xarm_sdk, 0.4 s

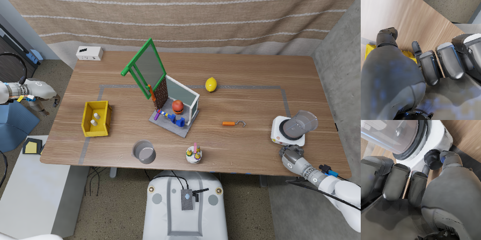R 389 -504 34, 78 -50 -38, -47 -87 16, 29, tips -54 -143 236, -53 -183 238, -26 -143 137, -5 -145 133, 14 -152 126. L 511 584 183, -16 43 -89, 95 -17 -25, 35, tips -61 147 218, -61 192 219, -29 154 120, -8 155 117, 11 162 110. Camera 146 2 863, 42 2 -91, 2 -100 -2
right.set_servo_cartesian([389.2, -503.9, 33.9, 156.8, -65.5, -7.5])
right.set_gripper_position(254)
right.move_thumb(-54.5, -143.2, 236.2)
right.move_index(-52.9, -183.0, 237.5)
right.move_middle(-25.7, -143.5, 137.5)
right.move_ring(-4.9, -145.4, 133.5)
right.move_little(14.4, -152.0, 125.6)
left.set_servo_cartesian([510.9, 584.1, 182.6, -164.3, -22.5, 73.6])
left.set_gripper_position(313)
left.move_thumb(-61.1, 146.6, 217.6)
left.move_index(-60.7, 192.1, 218.7)
left.move_middle(-29.0, 153.7, 120.3)
left.move_ring(-8.1, 155.3, 117.4)
left.move_little(11.5, 161.5, 109.9)

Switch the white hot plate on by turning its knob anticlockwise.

right.set_servo_cartesian([390.2, -501.8, 34.5, 141.4, -61.5, 5.1])
right.set_gripper_position(180)
right.move_thumb(-54.5, -143.1, 236.2)
right.move_little(14.4, -152.1, 125.5)
left.set_servo_cartesian([511.0, 584.1, 182.6, -164.3, -22.5, 73.6])
left.set_gripper_position(337)
left.move_thumb(-60.8, 147.2, 217.5)
left.move_index(-60.4, 191.3, 218.6)
left.move_middle(-29.0, 153.7, 120.4)
